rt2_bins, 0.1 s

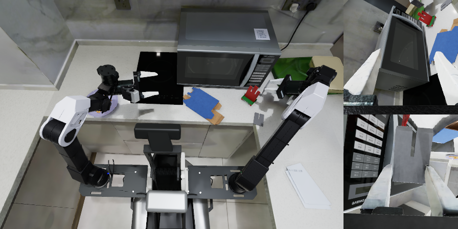R 417 -468 188, 51 61 -60, -82 57 -11, 49. L 329 67 294, 23 -97 -12, -47 0 -88, 77. Camera -147 -36 888, 49 3 -87, 4 -100 -2

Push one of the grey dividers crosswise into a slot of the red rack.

0 133 129 133 139 130 119 156 128 128 128 128 128 128 60
